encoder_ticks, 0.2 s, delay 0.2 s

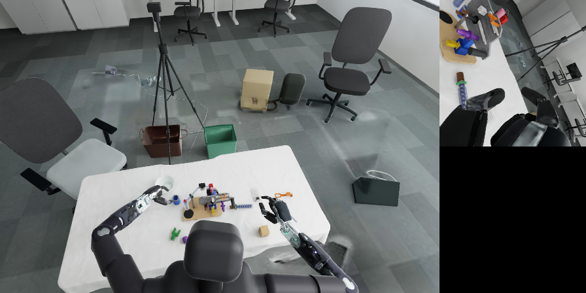R joints -2 -78 12 -117 -2 1 -29, 363 -249 239, 74 60 -30, 54 -28 79, 23, tips 17 18 127, 21 72 146, 6 38 86, -11 34 83, -29 33 81. L joints -69 51 -79 -63 36 8 -2, 481 227 102, 16 -47 -87, 95 31 1, 57, tips -35 -3 127, -37 81 145, -11 34 84, 6 36 82, 22 39 80. Camera -67 -34 1186, 63 -3 -78, -5 -100 0
2026,1164,2187,713,2030,2059,1716,23,17,18,127,21,72,146,6,38,86,-11,34,83,-29,33,81,1260,2629,1145,1336,2459,2136,2023,57,-35,-3,127,-37,81,145,-11,34,84,6,36,82,22,39,80

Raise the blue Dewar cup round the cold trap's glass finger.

2026,1164,2187,713,2030,2059,1716,30,17,18,127,21,72,146,6,38,86,-11,34,83,-29,33,81,1268,2590,1144,1372,2452,2129,2034,65,-35,-3,127,-37,81,145,-11,34,84,6,36,82,22,39,80
